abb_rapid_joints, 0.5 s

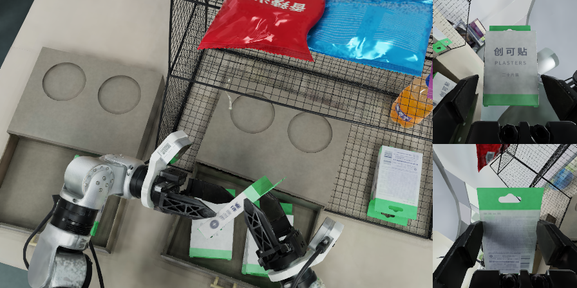R joints -41 -51 69 -41 95 -42 -8, 267 12 215, 70 66 26, 52 -22 -83, 66. L joints -45 47 -8 14 -74 72 -71, 255 62 195, -9 -98 19, -52 21 83, 81. Camera 73 16 934, 34 9 -94, 26 -97 0
T_ROB_R: MoveAbsJ [-40.5,-51.4,69.3,-40.6,95.5,-42.5,-8.0], vmax, fine, tool0;
T_ROB_R: g_MoveTo 65.7;
T_ROB_L: MoveAbsJ [-45.0,47.2,-8.0,14.4,-74.3,72.1,-71.2], vmax, fine, tool0;
T_ROB_L: g_MoveTo 81.1;

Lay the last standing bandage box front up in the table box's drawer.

T_ROB_R: g_MoveTo 59.4;
T_ROB_L: MoveAbsJ [-45.9,44.4,-7.0,13.6,-76.8,73.6,-65.7], vmax, fine, tool0;
T_ROB_L: g_MoveTo 82.0;
